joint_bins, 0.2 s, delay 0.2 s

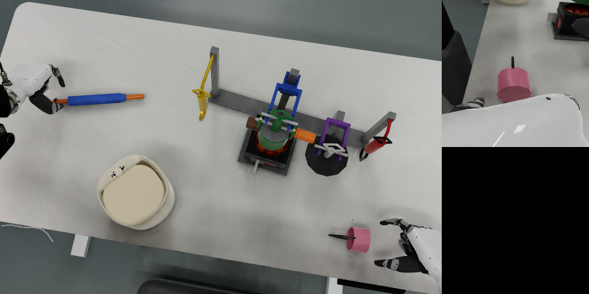R joints -24 -58 78 92 -90 0 27, 273 -346 47, 5 85 -52, 100 -5 1, 71, tips -43 112 188, -38 194 193, -48 131 147, -67 136 137, -87 143 130. L joints -64 53 7 -64 67 3 6, 483 394 48, 7 -38 -92, 98 19 -1, 42, tips 17 104 196, 16 178 199, 28 130 154, 49 134 149, 71 139 144. Camera 182 -23 967, 25 4 -97, 16 -99 0

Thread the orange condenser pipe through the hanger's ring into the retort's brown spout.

128 128 128 128 128 128 128 206 128 128 128 128 128 128 128 128 128 128 128 128 128 128 128 133 120 128 134 128 133 128 124 128 128 128 128 128 128 128 128 128 128 128 128 128 128 128
